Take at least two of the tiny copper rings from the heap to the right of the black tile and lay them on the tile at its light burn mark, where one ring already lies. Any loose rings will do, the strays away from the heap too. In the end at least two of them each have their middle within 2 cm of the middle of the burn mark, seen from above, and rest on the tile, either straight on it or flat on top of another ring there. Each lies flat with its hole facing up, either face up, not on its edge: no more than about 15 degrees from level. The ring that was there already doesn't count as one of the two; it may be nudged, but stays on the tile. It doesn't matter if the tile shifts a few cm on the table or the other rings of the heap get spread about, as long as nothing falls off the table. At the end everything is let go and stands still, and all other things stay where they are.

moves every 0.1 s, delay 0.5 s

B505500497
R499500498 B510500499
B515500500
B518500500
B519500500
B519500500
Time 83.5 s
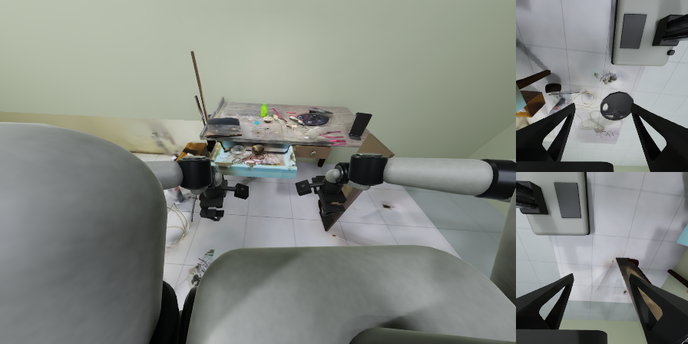C546 R556617322501600502498498600089e610529269 L462618317499600499504499400089e409529265

B519500500
B519500500
B519500500
B519500500
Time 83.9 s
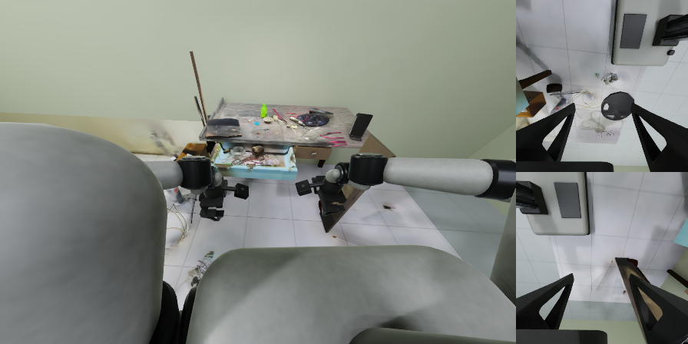C546 R562617322501600502497498600089e617529269 L469618317499600499505499400089e416530264

B519500500
B519500500
B519500500
B519500500
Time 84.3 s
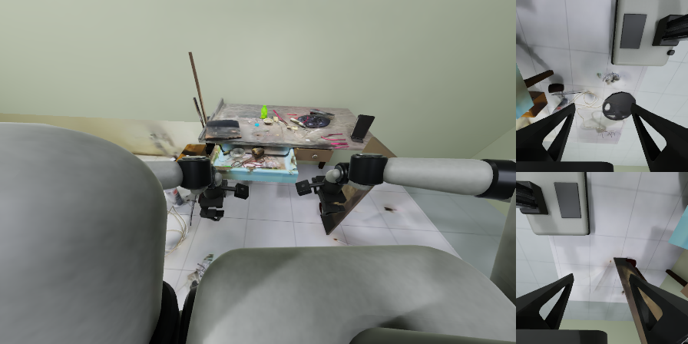C545 R561614324501600502498498600089e615526271 L467615320499600499504499400089e414527267

B519500500
B519500500
B519500500
B519500500
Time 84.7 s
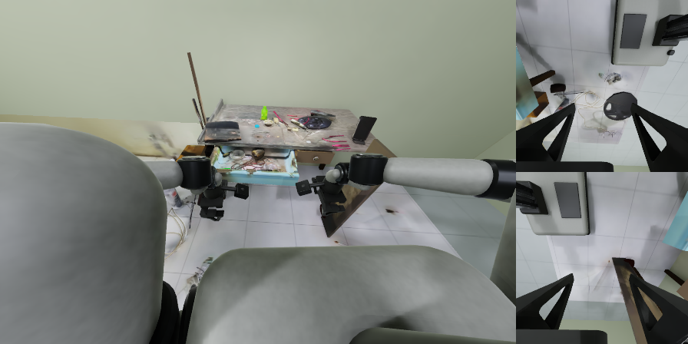C546 R566614323501600502497498600089e621527270 L473616318499600499505499400089e420527265

B519500500
B519500500
B519500500
B519500500
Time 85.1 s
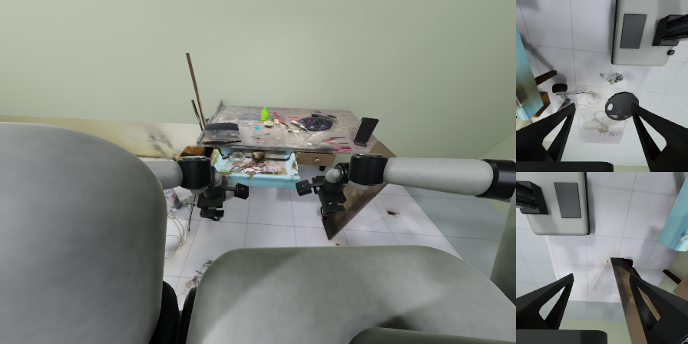C545 R559613328501600502497498600089e614525275 L466614323499600499505499400089e413526270

B519500500
B519500500
B519500500
B519500500
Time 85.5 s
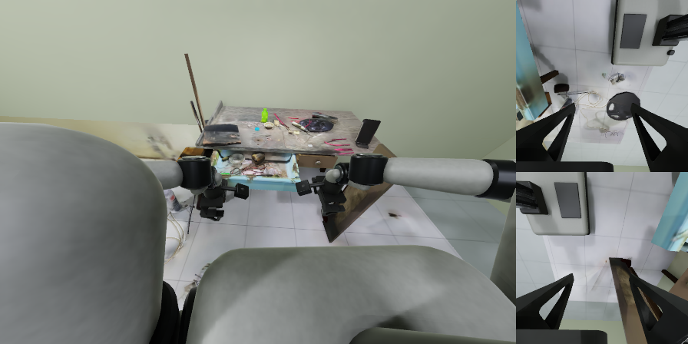C546 R560617323501600502497498600089e615529270 L467618318499600499505499400089e414529265

B519500500
B519500500
B519500500
B519500500
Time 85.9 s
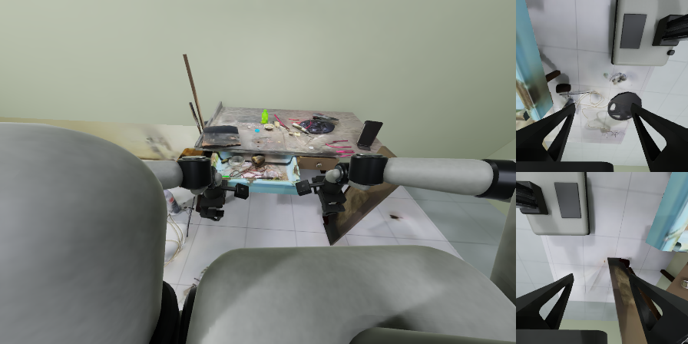C546 R559618322501600502497498600089e614530269 L466620317499600499504499400089e413531265

B519500499
B519500500
B519500500
B519500500
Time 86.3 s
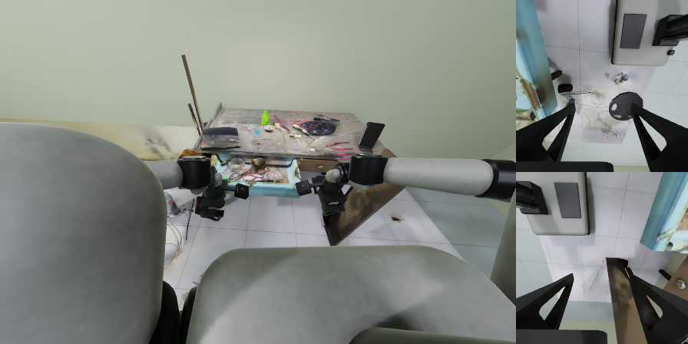C546 R563618325501600502497498600089e618530273 L469619320499600499505499400089e417530267

B519500500
B519500500
B519500500
B519500500
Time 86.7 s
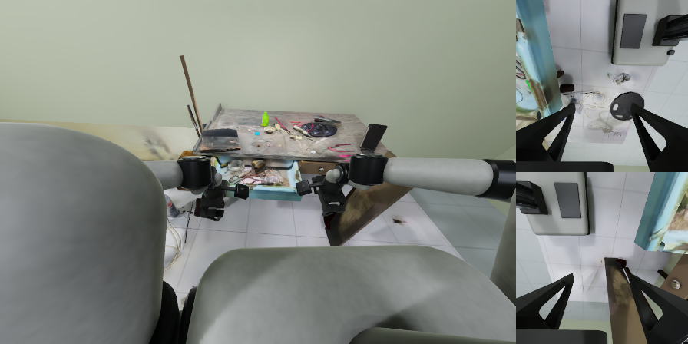C546 R559617324501600502498498600089e614529271 L466618320499600499504499400089e413530267

B519500500
B519500500
B519500500
B519500500
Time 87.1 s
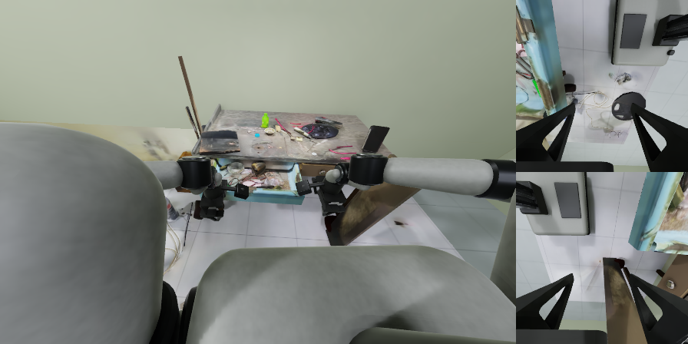C546 R559618321501600502499498600089e613530267 L466619318499600499503499400089e412531266

B519500500
B519500500
B519500500
B520500500
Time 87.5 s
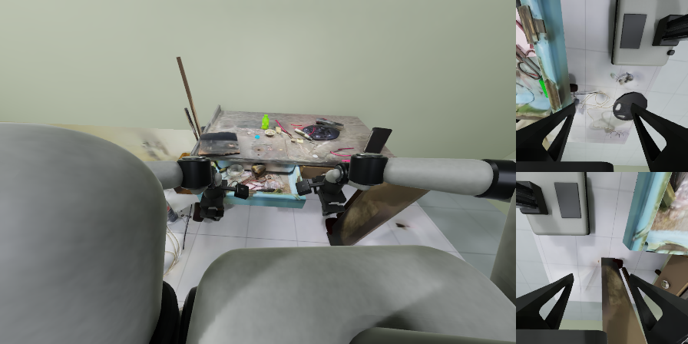C545 R560616322501600502497498600089e614529269 L466618317499600499504499400089e414529265

B520500500
B519500500
B519500500
B519500500
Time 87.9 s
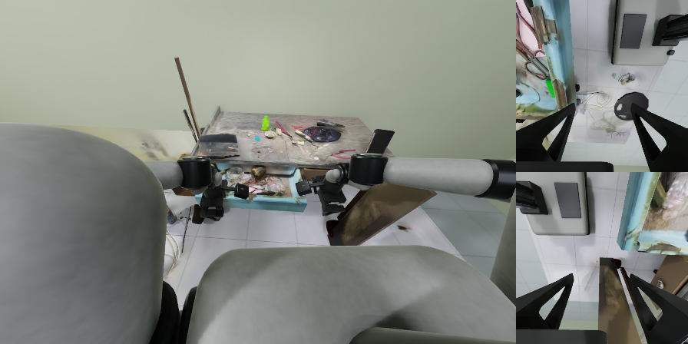C546 R559615324501600502497498600089e614527270 L466616319499600499504499400089e413527266

B519500500
B519500500
B519500500
B519500500
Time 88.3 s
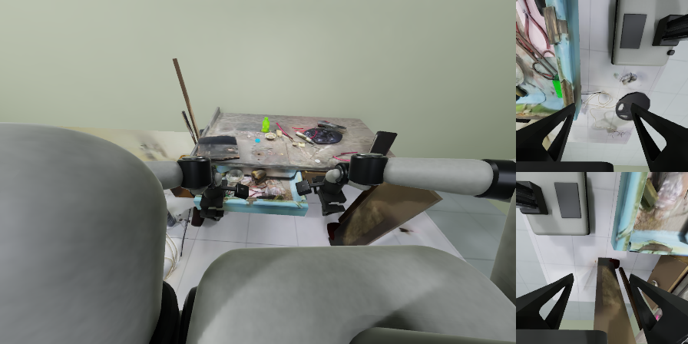C546 R559616323501600502498498600089e613529269 L466618318499600499504499400089e413529266

B519500500
B519500500
B519500500
B519500500
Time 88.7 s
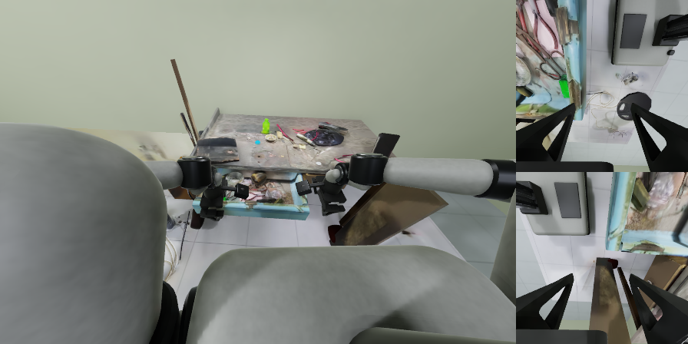C546 R562617323501600502497498600089e617530269 L469619318499600499505499400089e416530265

B519500500
B519500500
B519500500
B519500500
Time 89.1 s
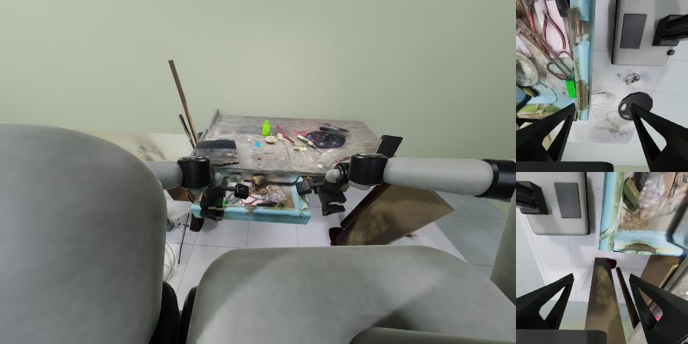C545 R561615324501600502497498600089e616527271 L467616318499600499505499400089e415528265

B519500500
B519500500
B519500500
B519500500
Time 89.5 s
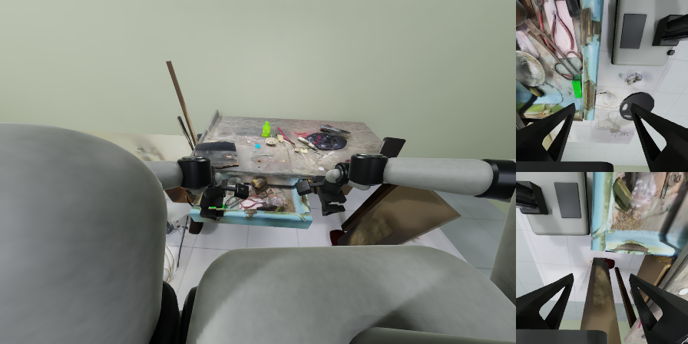C546 R559617323501600502497498600089e614530271 L466619318499600499505499400089e413530265

B519500500
B519500500
B519500500
B519500500
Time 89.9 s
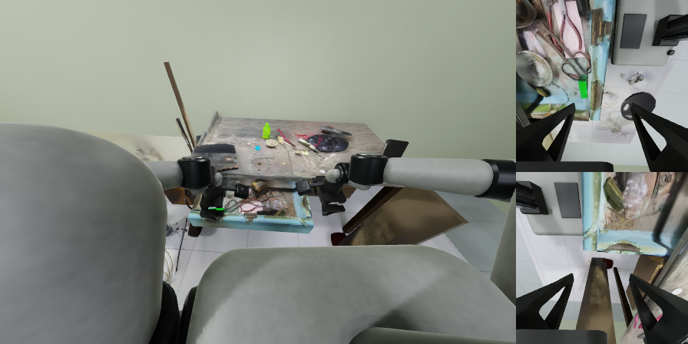C545 R557621323501600502497498600089e612533270 L464622318499600499505499400089e412534265

B519500500
B519500500
B519500500
B520500500
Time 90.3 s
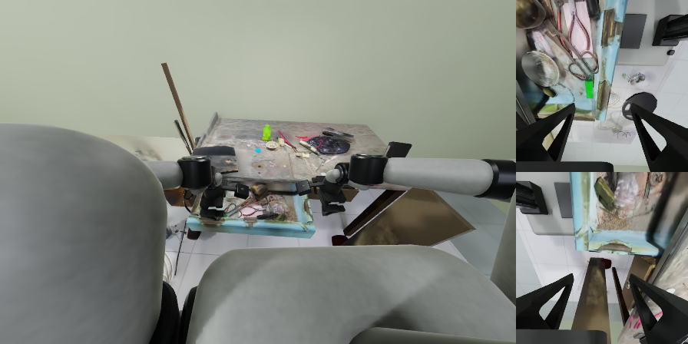C546 R556616326501600502497498600089e611528273 L462617321499600499505499400089e410528268

B520500500
B515500500
B509500500
hold
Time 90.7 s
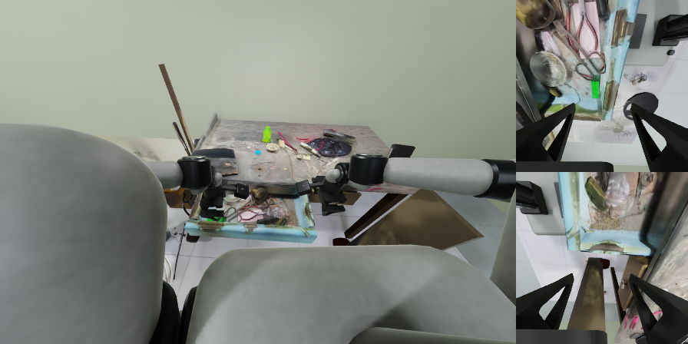C545 R555616324501600502497498600089e610529272 L462618319499600499505499400089e409529266

hold
hold
hold
L510497510500500500482
